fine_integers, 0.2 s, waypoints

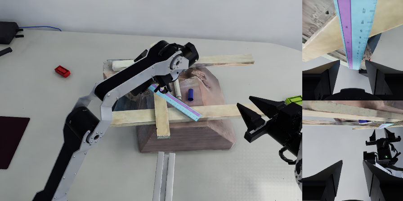R 294 -208 277, 79 60 -14, -61 79 0, 43. L 430 95 205, 52 49 -69, -79 58 -18, 49. Camera -113 4 777, 61 6 -79, 10 -99 0
29419,-20762,27732,-5524,16433,4866,4306,42951,9549,20495,-11396,20570,2471,4903

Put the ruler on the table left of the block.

29413,-20738,27719,-5528,16435,4873,4348,42820,9635,19759,-11360,20628,2593,2274
